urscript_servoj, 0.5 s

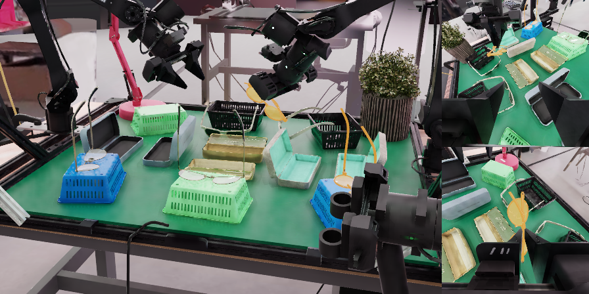R joints 1 91 62 -27 27 25, 69 -71 142, 44 51 -74, 83 -55 11, 4. L joints 32 76 45 -21 40 51, 76 128 167, -29 -76 -59, -87 47 -17, 58. Camera -1178 -266 485, 91 23 -35, 25 -97 0
servoj([0.0250, 1.5837, 1.0741, -0.4792, 0.4645, 0.4319]) # right
rq_move(243) # right
servoj([0.5617, 1.3224, 0.7920, -0.3667, 0.6938, 0.8983]) # left
rq_move(66) # left

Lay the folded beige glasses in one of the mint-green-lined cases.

servoj([0.1739, 1.5447, 1.1037, -0.7432, 0.5606, 0.8110]) # right
rq_move(255) # right
servoj([0.4868, 1.1134, 0.7107, -0.5644, 0.7066, 0.9528]) # left
rq_move(61) # left
